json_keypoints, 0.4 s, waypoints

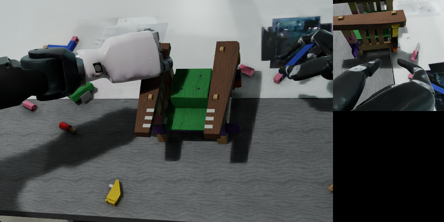R 543 -180 112, 5 86 -51, 99 -9 -5, 26, tips 3 89 173, 5 139 185, -7 91 119, -28 92 121, -46 95 119. L 544 54 124, 71 -1 -71, -1 -100 1, 41, tips 14 98 165, 16 162 170, 22 103 108, 41 105 108, 58 110 105. Camera -27 -184 720, 58 25 -77, 16 -97 -19
{"right": {"points": [536.9, -283.2, 172.7, 519.5, -178.1, 112.8, 565.5, -182.1, 110.3], "thumb": [2.5, 89.0, 172.8], "index": [4.9, 138.8, 185.1], "middle": [-7.4, 90.6, 119.1], "ring": [-27.5, 92.3, 121.5], "little": [-45.9, 95.0, 119.3]}, "left": {"points": [459.1, 55.3, 208.3, 543.8, 23.2, 123.8, 544.5, 84.4, 123.4], "thumb": [13.7, 98.2, 164.9], "index": [16.0, 162.5, 170.3], "middle": [21.7, 102.8, 107.9], "ring": [41.3, 105.4, 108.4], "little": [57.9, 109.9, 104.6]}}

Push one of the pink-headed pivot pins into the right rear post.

{"right": {"points": [562.2, -250.4, 186.5, 539.0, -174.5, 92.7, 591.7, -177.9, 91.7], "thumb": [2.5, 89.6, 172.6], "index": [4.9, 138.7, 185.1]}, "left": {"points": [459.0, 53.5, 207.9, 543.2, 41.8, 122.6, 543.5, 61.8, 122.6], "thumb": [13.7, 98.0, 164.9], "index": [16.0, 162.2, 170.3]}}
